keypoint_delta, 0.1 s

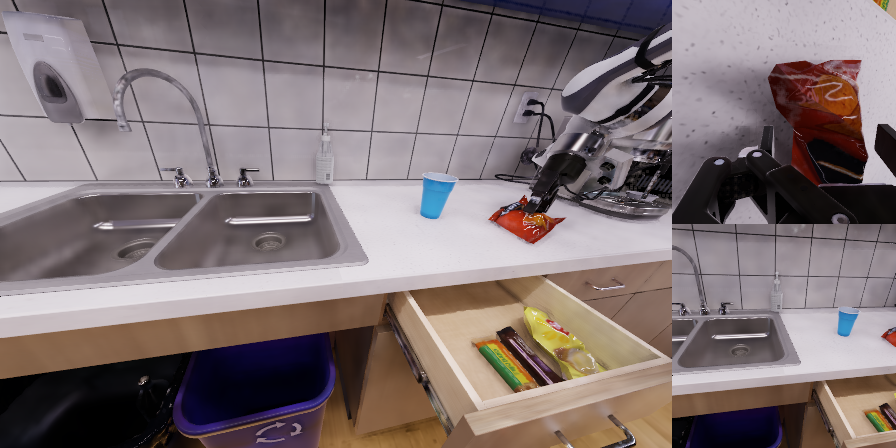R 523 211 506, -46 84 -31, -70 -55 -45, 75. Camera 441, 2 46 89, 100 -5 0

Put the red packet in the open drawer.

R508506506495501498493491494
